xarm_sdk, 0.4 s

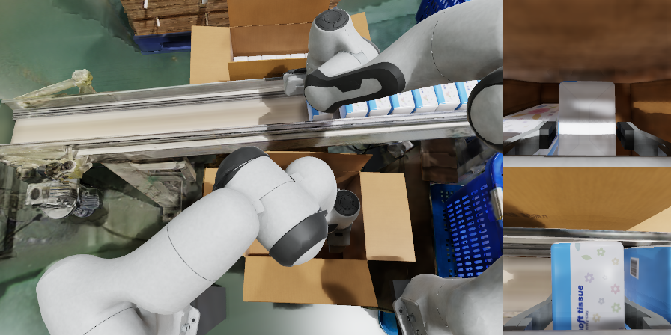R 571 -111 73, -1 -6 -100, 3 -100 6, 47. L 248 -164 -213, -1 -6 -100, -100 8 0, 69. Camera 49 80 906, 35 1 -94, -4 -100 -3
right.set_servo_cartesian([570.5, -111.1, 73.4, 176.4, 0.9, 1.5])
right.set_gripper_position(513)
left.set_servo_cartesian([247.7, -163.9, -213.3, 180.0, -3.7, -94.7])
left.set_gripper_position(757)

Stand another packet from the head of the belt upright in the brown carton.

right.set_servo_cartesian([571.2, -109.5, 111.7, 176.5, 0.8, 1.5])
right.set_gripper_position(475)
left.set_servo_cartesian([249.1, -159.8, -139.5, 180.0, -3.9, -94.9])
left.set_gripper_position(740)
